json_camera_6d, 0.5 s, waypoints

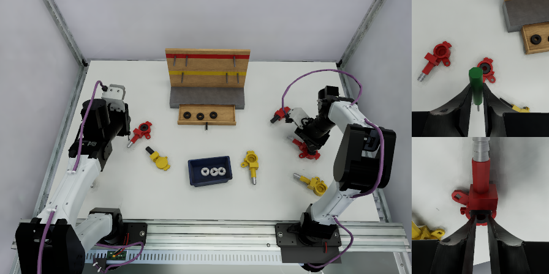R 379 36 1010, -14 41 90, 61 -69 40, 14. L -259 -61 913, 13 -53 84, 99 14 -7, 15. Camera 938, 0 -50 -87
{"right": {"position": [0.379, 0.036, 1.010], "rotation": [-0.784, -0.602, 0.153, 0.606, -0.688, 0.399], "gripper": 0.014}, "left": {"position": [-0.259, -0.061, 0.913], "rotation": [0.080, -0.838, -0.540, 0.988, 0.140, -0.071], "gripper": 0.015}}

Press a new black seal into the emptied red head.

{"right": {"position": [0.384, 0.025, 1.002], "rotation": [-0.872, -0.423, 0.246, 0.489, -0.755, 0.437], "gripper": 0.013}, "left": {"position": [-0.259, -0.061, 0.913], "rotation": [0.081, -0.838, -0.540, 0.988, 0.140, -0.070], "gripper": 0.000}}
